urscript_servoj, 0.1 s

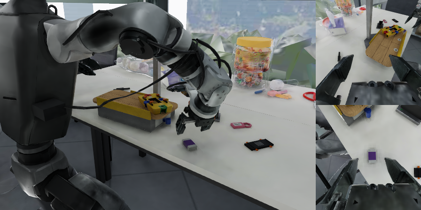R joints -14 -103 47 10 56 -13 52, 200 -306 55, 25 44 -86, 86 -51 -1, 61. L joints -2 106 -28 -38 -73 -11 -8, 238 115 130, 55 -69 -48, -78 -63 0, 83. Camera -289 -607 359, 71 59 -38, 64 -77 0
servoj([-0.2361, -1.8039, 0.8165, 0.1686, 0.9713, -0.2352, 0.9047]) # right
rq_move(74) # right
servoj([-0.0381, 1.8494, -0.4864, -0.6577, -1.2754, -0.1879, -0.1448]) # left
rq_move(7) # left

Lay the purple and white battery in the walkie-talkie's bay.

rq_move(81) # right
rq_move(4) # left
